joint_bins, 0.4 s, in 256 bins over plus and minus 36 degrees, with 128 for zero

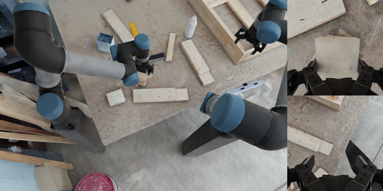R joints -204 -117 116 -89 -90 17, 325 -472 318, 0 1 -100, -66 -75 0, 85. L joints -251 -75 116 -131 -90 125, 292 40 88, 0 -1 -100, 28 96 -1, 73. Camera -309 20 1135, 39 0 -92, 5 -100 2

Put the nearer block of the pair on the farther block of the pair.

128 128 128 128 128 128 255 128 126 127 132 128 128 255
